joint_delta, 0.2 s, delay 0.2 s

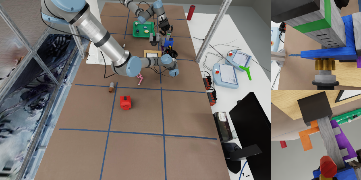R joints 48 -38 44 -131 238 53, 673 -35 169, -3 100 -1, -96 -3 28, 24. L joints -44 -134 -82 -119 -101 24, 666 104 194, 46 -25 -85, -88 -2 -47, 27. Camera 410 -1103 1005, -3 57 -82, 100 6 1

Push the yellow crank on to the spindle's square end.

R497503500494505500476 L501492506502501500473
